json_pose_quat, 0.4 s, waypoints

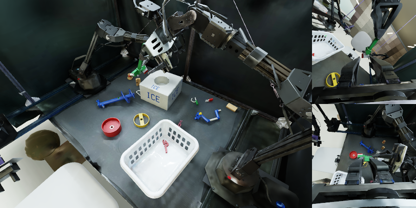R 4 -20 384, -12 74 -66, 99 15 -2, 11. L 46 1 305, -99 -14 0, -9 65 75, 30. Camera -345 -354 654, 54 42 -73, 62 -79 0
{"right": {"position": [0.004, -0.020, 0.384], "rotation": [0.319, -0.598, -0.686, -0.264], "gripper": 0.011}, "left": {"position": [0.046, 0.001, 0.305], "rotation": [0.662, 0.336, -0.623, -0.245], "gripper": 0.030}}

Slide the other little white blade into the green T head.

{"right": {"position": [0.005, -0.020, 0.384], "rotation": [0.316, -0.599, -0.686, -0.266], "gripper": 0.000}, "left": {"position": [0.050, 0.004, 0.307], "rotation": [0.663, 0.334, -0.623, -0.246], "gripper": 0.029}}
